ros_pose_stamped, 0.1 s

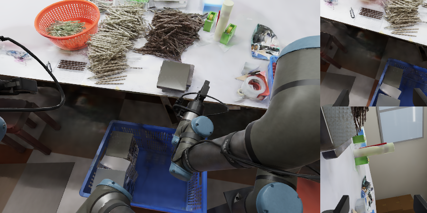R 523 -257 116, 83 -55 2, -11 -13 98, 87. L 377 365 423, 50 1 -87, 0 -100 -2, 88. Camera 11 48 844, 52 -10 -85, -18 -98 0
right_pose: {position: {x: 0.5226, y: -0.2572, z: 0.1160}, orientation: {x: 0.643, y: 0.275, z: 0.391, w: 0.598}}
right_gripper: {position: 0.0870}
left_pose: {position: {x: 0.3773, y: 0.3652, z: 0.4226}, orientation: {x: -0.966, y: 0.001, z: -0.258, w: 0.008}}
left_gripper: {position: 0.0876}

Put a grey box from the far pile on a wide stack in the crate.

right_pose: {position: {x: 0.5153, y: -0.2081, z: 0.1048}, orientation: {x: 0.569, y: 0.382, z: 0.459, w: 0.566}}
right_gripper: {position: 0.0876}
